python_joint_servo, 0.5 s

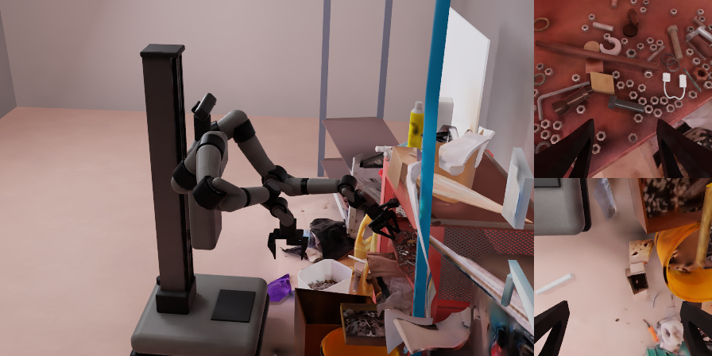R joints -54 74 -74 -142 -8 58 -57, 310 -186 46, 3 -2 -100, 100 0 3, 89. L joints -25 -11 -8 -74 -8 50 -14, 683 32 37, 71 -28 -65, -38 -93 -1, 50. Camera 473 -2130 1273, -11 90 -43, 99 12 0
right.servo_j([-0.941, 1.292, -1.298, -2.472, -0.135, 1.013, -0.988])
right.gripper.move(0.089)
left.servo_j([-0.433, -0.194, -0.141, -1.295, -0.140, 0.877, -0.239])
left.gripper.move(0.050)

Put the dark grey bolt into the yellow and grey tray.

left.servo_j([-0.445, -0.199, -0.135, -1.268, -0.147, 0.853, -0.251])
